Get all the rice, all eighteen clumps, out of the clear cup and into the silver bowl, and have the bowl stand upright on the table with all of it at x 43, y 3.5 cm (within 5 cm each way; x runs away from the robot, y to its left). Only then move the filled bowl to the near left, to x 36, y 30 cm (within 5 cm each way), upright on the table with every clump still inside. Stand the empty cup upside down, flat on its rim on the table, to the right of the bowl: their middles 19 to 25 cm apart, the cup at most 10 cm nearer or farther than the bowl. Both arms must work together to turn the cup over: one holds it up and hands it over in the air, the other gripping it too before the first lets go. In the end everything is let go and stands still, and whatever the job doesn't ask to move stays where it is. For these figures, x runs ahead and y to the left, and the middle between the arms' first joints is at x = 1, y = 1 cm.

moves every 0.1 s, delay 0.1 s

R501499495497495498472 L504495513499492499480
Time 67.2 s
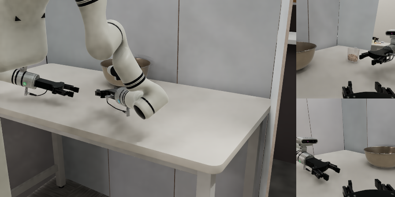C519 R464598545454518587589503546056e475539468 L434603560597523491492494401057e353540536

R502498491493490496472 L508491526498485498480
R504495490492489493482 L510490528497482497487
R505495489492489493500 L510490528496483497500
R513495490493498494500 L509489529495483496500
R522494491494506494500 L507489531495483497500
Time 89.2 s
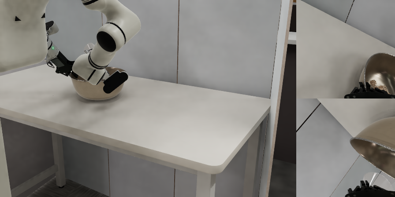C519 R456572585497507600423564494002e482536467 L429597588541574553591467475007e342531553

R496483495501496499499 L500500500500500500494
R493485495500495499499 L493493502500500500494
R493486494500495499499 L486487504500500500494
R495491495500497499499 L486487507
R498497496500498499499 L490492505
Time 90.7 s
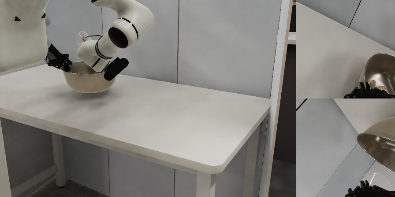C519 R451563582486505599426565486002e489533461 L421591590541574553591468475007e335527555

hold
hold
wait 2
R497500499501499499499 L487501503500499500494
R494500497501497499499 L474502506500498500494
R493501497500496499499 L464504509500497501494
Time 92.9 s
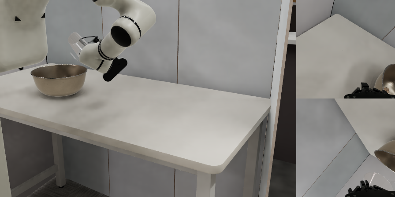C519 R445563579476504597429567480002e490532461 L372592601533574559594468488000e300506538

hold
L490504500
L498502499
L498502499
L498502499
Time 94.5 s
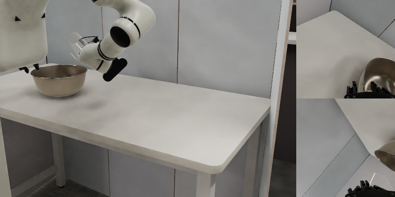C519 R445563579476504597429567480002e490532461 L385593594529575559595468494040e310519540

L504509499
L504507500
L504506500
L503505500
L503506499
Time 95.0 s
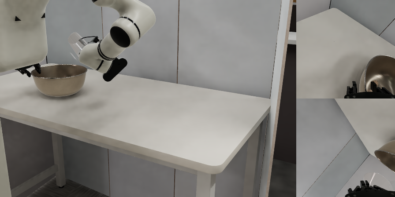C519 R445563579476504597429567480002e490532461 L387596594529575559595468494040e312521539

L503506500
L503506500
L502503500
hold
hold
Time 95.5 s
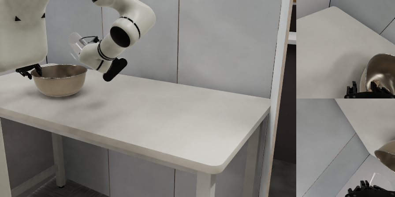C519 R445563579476504597429567480002e490532461 L387598594529575559595468494040e313522539

hold
L500501500501500500460
L500501499501500500460
L500501499500500500473
L500500500500500500493
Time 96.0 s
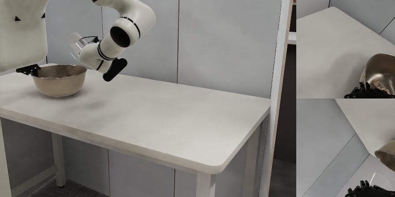C519 R445563579476504597429567480002e490532461 L388598594529575560594468494007e312522539

L500500500500500500494
L500500500500500500494
L500500500500500500494
L492494502
L485487505
L482483508
L483483508
L490489505
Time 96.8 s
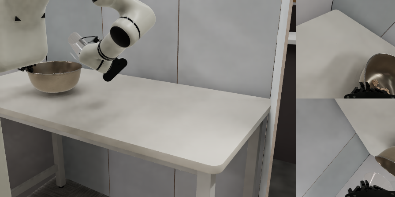C519 R445563579476504597429567480002e490532461 L381593596529575559594468494007e308517540

L496495503
L502498500
L502498501
L502498501
L502498501
L502498501
L501499501
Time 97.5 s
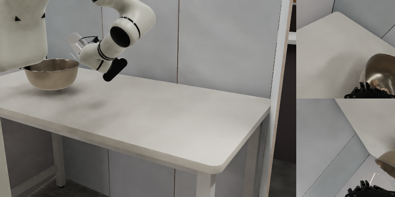C519 R445563579476504597429567480002e490532461 L380592596529575559595468494007e306514540

hold
hold
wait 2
L487502505
R501500500 L474504509
L467504510
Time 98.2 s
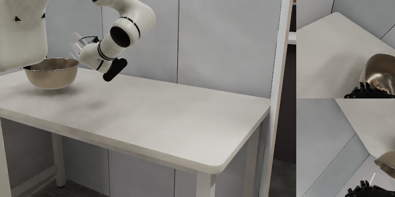C519 R445563579476504597429567480002e490532461 L375592599530574560594467494007e303511539

L472503507
L478502506
L480503505
L484503504
L486503504
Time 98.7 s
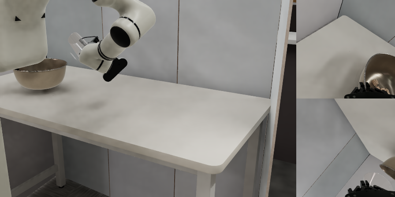C519 R445563579476504597429567480002e490532461 L365593602530575560594468494007e299504536

L490504503
L491505502
L494506501
L496506501
L498506500
